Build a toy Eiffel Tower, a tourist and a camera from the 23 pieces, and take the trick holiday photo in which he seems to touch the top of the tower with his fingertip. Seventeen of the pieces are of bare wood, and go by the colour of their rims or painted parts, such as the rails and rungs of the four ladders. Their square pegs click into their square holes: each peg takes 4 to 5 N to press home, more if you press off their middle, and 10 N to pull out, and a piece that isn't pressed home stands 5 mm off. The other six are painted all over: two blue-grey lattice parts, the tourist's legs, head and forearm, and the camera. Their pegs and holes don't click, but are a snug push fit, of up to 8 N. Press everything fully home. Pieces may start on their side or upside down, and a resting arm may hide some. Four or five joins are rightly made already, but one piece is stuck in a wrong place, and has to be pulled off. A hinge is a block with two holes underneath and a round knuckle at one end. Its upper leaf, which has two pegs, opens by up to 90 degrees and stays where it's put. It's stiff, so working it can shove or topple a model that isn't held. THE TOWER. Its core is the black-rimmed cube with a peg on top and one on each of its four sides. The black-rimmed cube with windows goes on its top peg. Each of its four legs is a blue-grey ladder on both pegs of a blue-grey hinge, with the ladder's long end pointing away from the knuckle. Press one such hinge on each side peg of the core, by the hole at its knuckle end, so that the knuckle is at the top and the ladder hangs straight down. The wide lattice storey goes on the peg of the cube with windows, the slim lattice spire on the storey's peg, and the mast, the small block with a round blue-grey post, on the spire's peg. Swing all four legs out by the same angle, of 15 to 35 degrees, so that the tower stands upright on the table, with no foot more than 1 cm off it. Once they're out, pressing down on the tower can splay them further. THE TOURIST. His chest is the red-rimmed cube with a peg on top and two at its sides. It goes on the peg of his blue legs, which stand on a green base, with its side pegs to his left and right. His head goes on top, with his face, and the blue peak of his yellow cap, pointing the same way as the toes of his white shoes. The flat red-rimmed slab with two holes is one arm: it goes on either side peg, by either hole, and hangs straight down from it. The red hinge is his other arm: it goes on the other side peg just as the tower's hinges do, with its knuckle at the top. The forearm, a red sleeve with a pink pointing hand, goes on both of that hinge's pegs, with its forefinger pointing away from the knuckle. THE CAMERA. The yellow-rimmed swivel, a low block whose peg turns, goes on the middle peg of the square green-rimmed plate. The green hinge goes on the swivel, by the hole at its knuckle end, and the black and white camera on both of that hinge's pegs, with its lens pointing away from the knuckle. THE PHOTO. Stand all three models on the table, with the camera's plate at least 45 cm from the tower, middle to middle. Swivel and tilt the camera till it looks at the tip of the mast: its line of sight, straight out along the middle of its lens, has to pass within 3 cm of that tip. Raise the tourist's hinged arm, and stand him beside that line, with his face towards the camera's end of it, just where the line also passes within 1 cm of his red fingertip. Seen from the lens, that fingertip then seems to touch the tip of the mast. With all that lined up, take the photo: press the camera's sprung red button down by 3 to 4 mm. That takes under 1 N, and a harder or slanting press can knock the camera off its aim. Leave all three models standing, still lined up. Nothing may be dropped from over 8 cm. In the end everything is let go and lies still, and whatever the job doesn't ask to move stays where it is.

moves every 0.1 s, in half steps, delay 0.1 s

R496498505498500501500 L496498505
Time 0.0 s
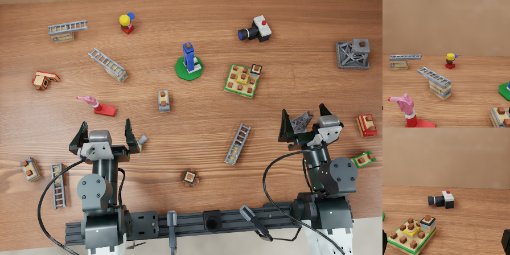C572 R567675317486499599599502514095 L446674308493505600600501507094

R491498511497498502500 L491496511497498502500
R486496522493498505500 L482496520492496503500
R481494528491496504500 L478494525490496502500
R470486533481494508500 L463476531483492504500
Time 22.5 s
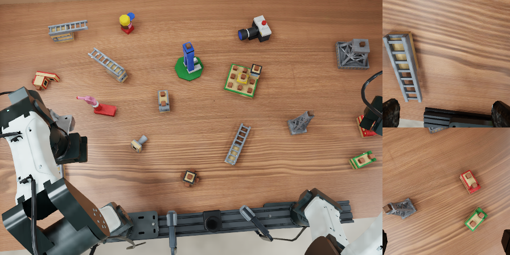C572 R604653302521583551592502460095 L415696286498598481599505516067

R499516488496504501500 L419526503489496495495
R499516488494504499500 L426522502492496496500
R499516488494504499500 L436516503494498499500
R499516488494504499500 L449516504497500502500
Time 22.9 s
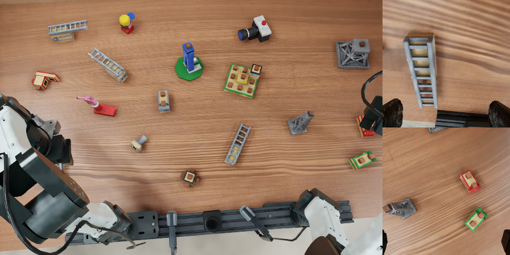C572 R604653302521583551592502460095 L406701285506597476598499520063

R499516488496504501500 L458518502497500502500
R499516488496504501500 L464518501
R499516488494504499500 L465516502
R499516488494504499500 L468512503499500503500
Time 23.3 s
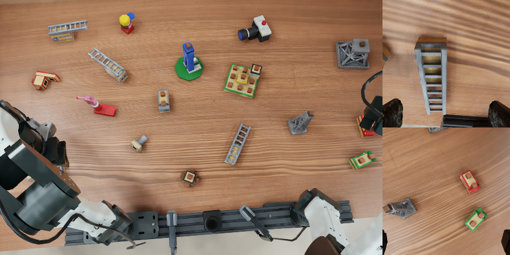C572 R604653302521583551592502460095 L403704284507597475598498521063

R499516488494504499500 L472508502
R499516488496504501500 L475510503
R499516488496504501500 L477512506
R499516488494504499500 L481516504
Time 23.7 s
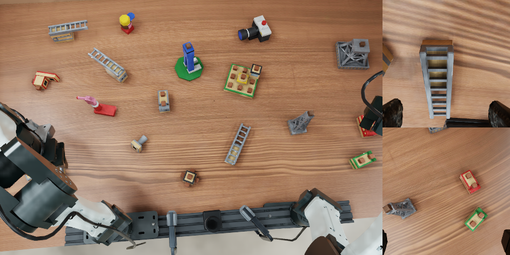C572 R604653302521583551592502460095 L401706284507597475598498521063

R499516488494504499500 L484514499
R499516488494504499500 L489512495
R499516488496504501500 L491510494
R499516488496504501500 L491510494
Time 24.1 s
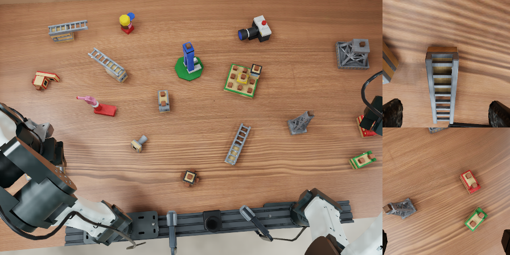C572 R604653302521583551592502460095 L400706285506597476598499521063

R499516488494504499500 L491510494
R499516488494504499500 L491510494
R499516488494504499500 L491510494
R499516488496504501500 L491510494
R499516488496504501500 L494508495
R499516488494504499500 L495504496
R499516488494504499500
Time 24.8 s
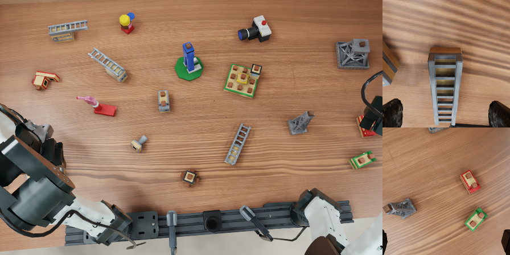C572 R604653302521583551592502460095 L400707284506597475598499521063

R499516488494504499500
R499516488496504501500
R499516488496504501500
R499516488494504499500
R499516488494504499500
R499516488494504499500 L501518494
R499516488496504501500 L502532489
R499516488496504501500 L505530487
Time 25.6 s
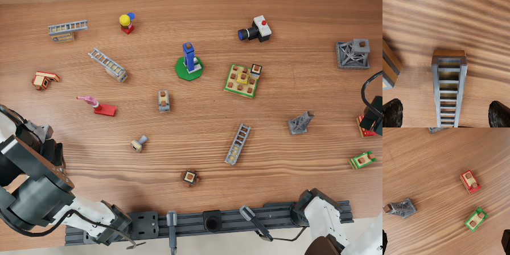C572 R604653302521583551592502460095 L399710283505597475598500521063

R499516488494504499500 L506526488
R499516488494504499500 L503522493
R499516488494504499500 L503522493
R499516488496504501500 L503518493
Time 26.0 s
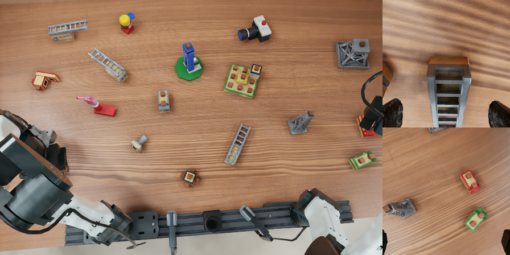C572 R604653302521583551592502460095 L400714282506597475598500521063

R499516488496504501500 L503516493
R499516488494504499500 L503516493
R499516488494504499500 L503516493
R499516488494504499500 L502512496
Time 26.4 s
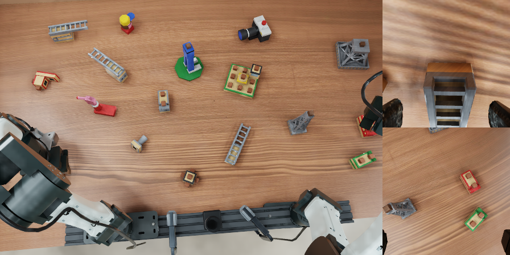C572 R604653302521583551592502460095 L400718281506597475598500521063

R499516488496504501500 L502506499
R499516488496504501500 L501502502
R499516488494504499500
R499516488494504499500
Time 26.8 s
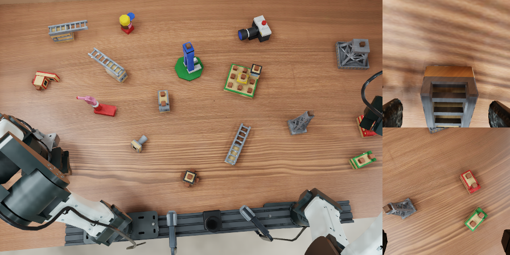C572 R604653302521583551592502460095 L400718281506596474598499521063

R499516488494504499500
R499516488496504501500
R499516488496504501500
R499516488494504499500
R499516488494504499500
R499516488494504499500
R499516488496504501500
R499516488496504501500
R499516488494504499500
R499516488494504499500
R499516488494504499500
R499516488496504501500 L501500502500500500460
R499516488496504501500 L500500500500500500460
R499516488494504499500 L500500500500498500475
R499516488494504499500 L500500500500498500486
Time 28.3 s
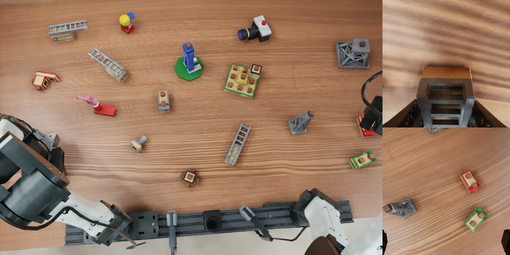C572 R604653302521583551592502460095 L400718281506596474598499521031

R499516488494504499500 L500500500500500500486
R499516488496504501500 L501500502500500500486
R499516488496504501500 L501500502
R499516488494504499500 L500498500
R499516488494504499500
R499516488494504499500
R499516488496504501500
R499516488496504501500
R499516488494504499500
R499516488494504499500
R499516488494504499500
R499516488496504501500
R499516488496504501500
R499516488494504499500
R499516488494504499500
R499516488494504499500 L493478505502500503490
R499516488496504501500 L489456505
R499516488496504501500 L486434507505498507490
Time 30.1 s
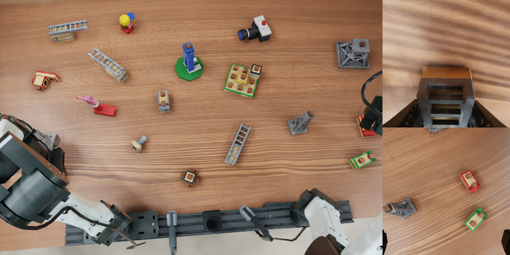C572 R604653301521583551592502460095 L401717280508596472598497521031

R499516488494504499500 L477420516508498512490
R499516488494504499500 L458424527511484509490
R499516488494504499500 L439436535511470505490
R499516488496504501500 L423448534511462505490
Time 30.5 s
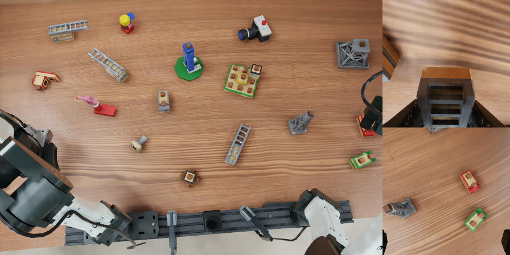C572 R604653301521583551592502460095 L394704283507597475596500528031

R499516488496504501500 L423462526507460503490
R499516488494504499500 L446474518506470501490
R499516488494504499500 L447476515507470503490
R499516488494504499500 L452478511506472501490
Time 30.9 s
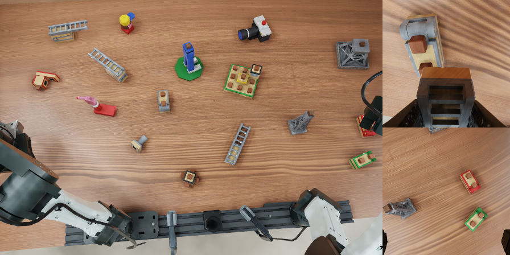C572 R604653301521583551592502460095 L386700285509597477591501541031

R499516488496504501500 L451482510507474503490
R499516488496504501500 L469502507504482502490
R499516488494504499500 L483516504503490501490
R499516488494504499500 L491522504502494499490
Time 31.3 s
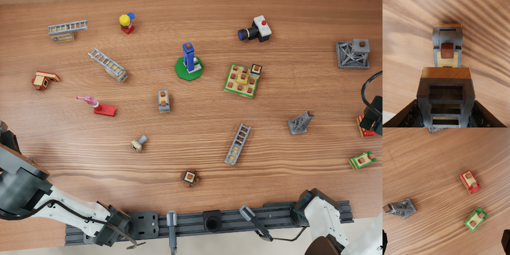C572 R604653301521583551592502460095 L380699285510597478587502549031

R499516488494504499500 L494524502
R499516488496504501500 L497524499
R499516488496504501500 L502524496
R499516488494504499500 L504526495
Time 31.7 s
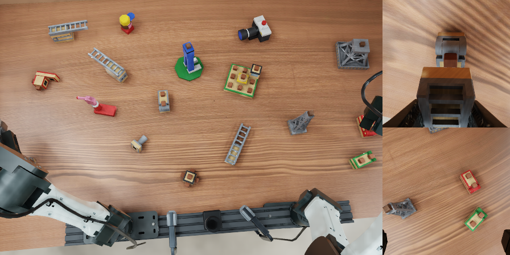C572 R604653301521583551592502460095 L379701286508597479587503549031

R499516488494504499500 L504528495
R499516488494504499500 L504526495
R499516488496504501500 L505520494
R499516488496504501500 L504514495
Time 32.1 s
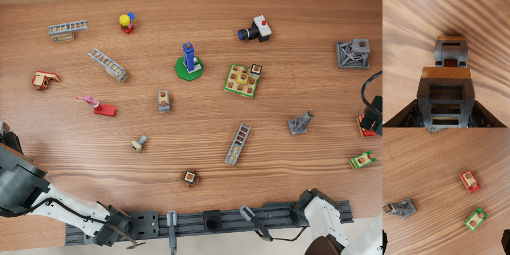C572 R604653301521583551592502460095 L379704286509597479587503550031

R499516488494504499500 L504510495
R499516488494504499500 L502510496
R499516488494504499500 L502510496
R499516488496504501500 L502510496
R499516488496504501500 L502510496
R499516488494504499500 L502510496
R499516488494504499500 L503508498
R499516488494504499500 L504506499
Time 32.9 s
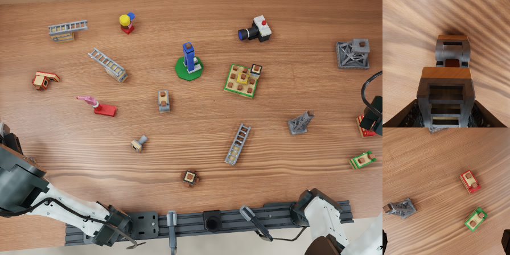C572 R604653301521583551592502460095 L379704285510597479586502551031

R499516488496504501500 L504504502
R499516488496504501500
R499516488494504499500
R499516488494504499500
R499516488494504499500 L504504502
R499516488496504501500 L505506504
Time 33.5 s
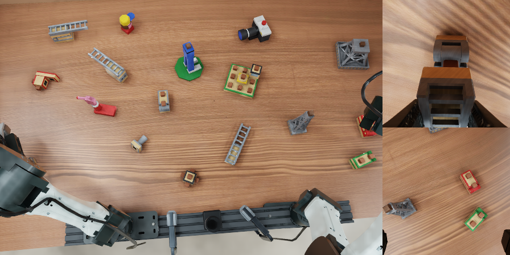C572 R604653301521583551592502460095 L379705285511597479586502551031

R499516488496504501500 L507508503499502498490
R499516488494504499500 L507508503
R499516488494504499500 L505506504
R499516488494504499500 L504502502
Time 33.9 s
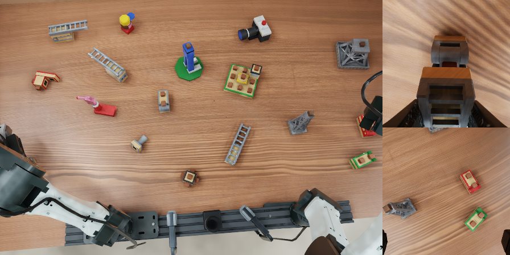C572 R604653301521583551592502460095 L380706285511597479586501551031

R499516488496504501500 L502500503
R499516488496504501500 L502500503
R499516488494504499500 L502500503
R499516488494504499500 L502500503
R499516488494504499500 L502500503
R499516488496504501500 L502498503
R499516488496504501500 L502500503
R499516488494504499500
R499516488494504499500
R499516488494504499500
R499516488496504501500
R499516488496504501500 L503502501499500498490
R499516488494504499500 L503508498498500497490
R499516488494504499500 L505510497
R499516488494504499500 L506512498497500495490
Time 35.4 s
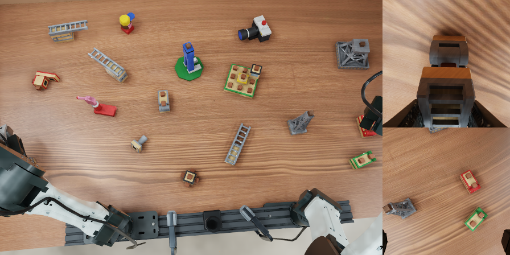C572 R604653301521583551592502460095 L380707285513597478586500551031

R499516488496504501500 L504510499497500495490
R499516488496504501500 L503512501497500495490
R499516488494504499500 L501510502
R499516488494504499500 L501508502
R499516488494504499500 L501508502
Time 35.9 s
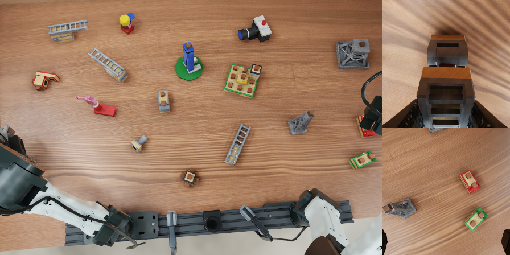C572 R604653301521583551592502460095 L380708285513597478586500551031

R499516488496504501500 L499508503
R499516488496504501500 L499508503
R499516488494504499500 L499508503
R499516488494504499500 L499508503
R499516488494504499500 L499508503
R499516488496504501500 L501508502
R499516488496504501500 L503506501
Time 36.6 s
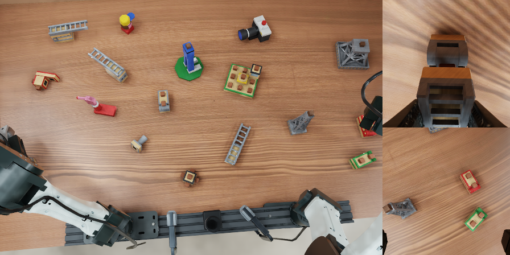C572 R604653301521583551592502460095 L380708285514596477586500552031

R499516488494504499500 L503506501
R499516488494504499500 L503506501
R499516488494504499500 L503506501
R499516488496504501500 L503506501
R499516488496504501500 L503506501
R499516488494504499500 L501506502
R499516488494504499500 L500508500
R499516488494504499500 L500510500
R499516488496504501500 L499514498497502499490
R499516488496504501500 L499514498
R499516488494504499500 L499514498
R499516488494504499500 L499514498
R499516488494504499500 L500514500
R499516488496504501500 L499514498
R499516488496504501500 L499514498
R499516488494504499500 L500514500
R499516488494504499500 L499514498
R499516488494504499500 L499512498
R499516488496504501500 L500514500
R499516488496504501500 L500514500
R499516488494504499500 L499514498
R499516488494504499500 L499514498
R499516488494504499500 L498498501501502502490
R499516488496504501500 L497484502503500505490
R499516488496504501500 L493484505505500507490
R499516488494504499500 L493484507506502508490
R499516488494504499500 L495488506505502507490
R499516488494504499500 L496492505503502505490
R499516488496504501500 L496492505503502505490
R499516488496504501500 L495492506503502505490
R499516488494504499500 L496492505503502505490
R499516488494504499500 L495492506503502505490
R499516488494504499500 L496492505503502505490
R499516488496504501500 L495492506503502505490
R499516488496504501500 L495492506503502505490
R499516488494504499500 L495492506503502505490
R499516488494504499500 L495492506503502505490
R499516488494504499500 L496492505503502505490
R499516488496504501500 L496492505503502505490
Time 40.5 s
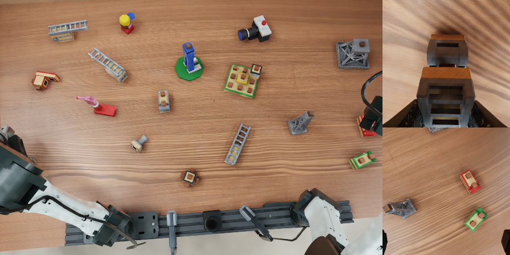C572 R604653301521583551592502460095 L380708285513597478586500551031

R499516488496504501500 L498492501
R499516488494504499500 L501490497
R499516488494504499500 L501490497
R499516488494504499500 L501510502502500499490
R499516488496504501500 L501530504501500497490
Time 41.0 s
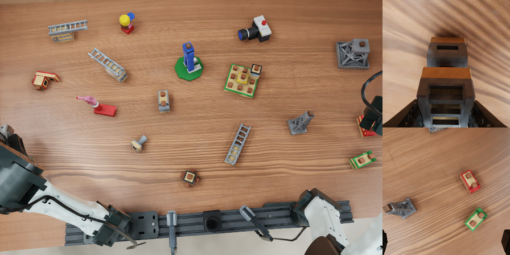C572 R604653301521583551592502460095 L379709286512597479586501551031

R499516488496504501500 L505540504
R499516488494504499500 L511542502500500493490
R499516488494504499500 L511546502500500490490
R499516488494504499500 L511550505500498490490
